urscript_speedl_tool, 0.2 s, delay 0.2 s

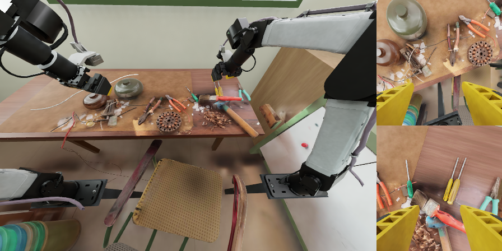R 179 319 518, -18 88 44, 94 2 34, 69. L -328 253 324, 14 93 34, 95 -3 -30, 84. Camera 459, 1 83 56, 100 -1 0

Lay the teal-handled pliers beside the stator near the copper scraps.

speedl(in_tool([-0.008, 0.106, -0.006, -0.06, -0.04, 0.12]), a=5) # right
rq_move(66) # right
speedl(in_tool([0.000, 0.000, 0.000, 0.00, 0.00, 0.00]), a=5) # left
rq_move(24) # left
